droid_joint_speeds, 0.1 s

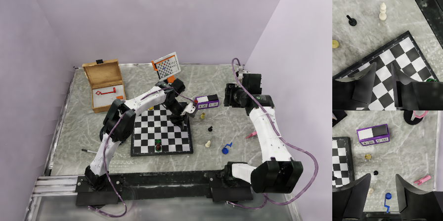R joints -3 68 65 -44 -1 1, 312 -319 225, 69 -3 -72, -5 -100 -1, 52. L joints -45 131 112 -60 50 69, 257 -105 102, -46 -63 -63, -85 52 9, 30. Camera -173 22 953, 52 -4 -86, -4 -100 2

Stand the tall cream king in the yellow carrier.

[0.00, 0.00, 0.00, 0.00, 0.00, 0.01, 0.39, -0.20, 0.35, 0.38, -0.05, 0.21, 0.10, 0.64]
